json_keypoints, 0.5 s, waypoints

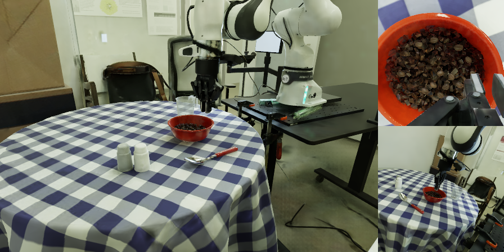R 495 97 111, 1 2 -100, -30 95 2, 17. Camera 851 763 347, -38 -85 -37, -91 41 0
{"arm": {"points": [493.9, 94.1, 230.9, 500.2, 79.1, 110.6, 489.1, 114.3, 111.3]}}

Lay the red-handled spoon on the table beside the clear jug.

{"arm": {"points": [513.3, 223.8, 208.2, 518.5, 195.7, 88.2, 509.6, 251.7, 88.2]}}
